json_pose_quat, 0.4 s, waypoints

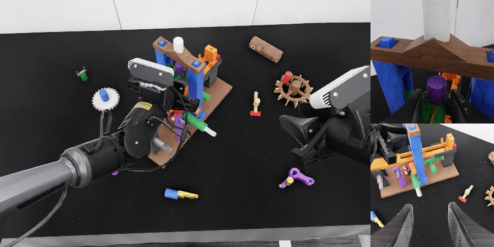R 222 -172 294, 66 42 -62, 53 -85 -2, 34. L 394 12 184, 87 -39 -30, -41 -91 -1, 27. Camera 2 -3 704, 47 0 -88, -4 -100 -2
{"right": {"position": [0.222, -0.172, 0.294], "rotation": [0.127, -0.867, -0.243, -0.416], "gripper": 0.034}, "left": {"position": [0.394, 0.012, 0.184], "rotation": [0.120, 0.787, -0.172, 0.580], "gripper": 0.027}}

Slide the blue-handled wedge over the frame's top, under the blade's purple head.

{"right": {"position": [0.225, -0.076, 0.185], "rotation": [0.147, -0.835, -0.434, -0.305], "gripper": 0.035}, "left": {"position": [0.346, 0.016, 0.238], "rotation": [0.198, 0.767, -0.205, 0.575], "gripper": 0.026}}
